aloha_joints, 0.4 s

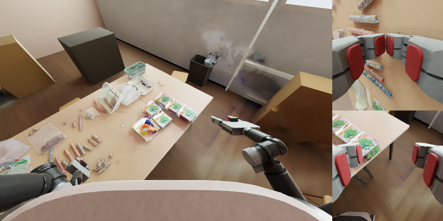R joints -105 91 -117 124 -26 -66 -157, 536 -398 326, 74 1 -67, 1 -100 -1, 105. L joints -103 -91 128 30 116 42 -122, 316 689 20, 45 54 -71, -46 -54 -70, 12. Torso joints 316. Base. Camera 80 -1 1007, 61 0 -79, 0 -100 0
[-1.794, -1.581, 2.234, 0.523, 2.017, 0.734, -2.121, 0.12, -1.839, 1.581, -2.049, 2.165, -0.455, -1.151, -2.746, 0.99, 0.316, 0.000, 0.000, 0.000]

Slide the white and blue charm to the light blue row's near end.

[-1.765, -1.558, 2.251, 0.455, 1.974, 0.715, -2.083, 0.11, -1.839, 1.581, -2.049, 2.165, -0.455, -1.151, -2.746, 0.99, 0.316, 0.000, 0.000, 0.000]
